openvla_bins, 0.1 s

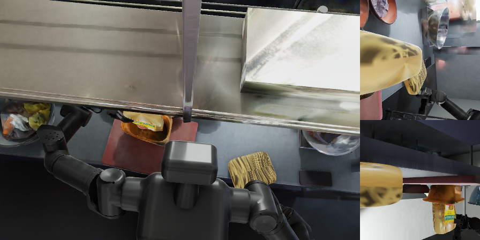R 345 339 1340, -69 -67 26, -3 -33 -94, 99. L -213 -28 1275, 93 33 16, -28 92 -28, 59. Camera 1416, -1 -32 -95

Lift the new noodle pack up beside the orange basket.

125 125 129 128 128 128 236 129 131 132 127 127 129 115
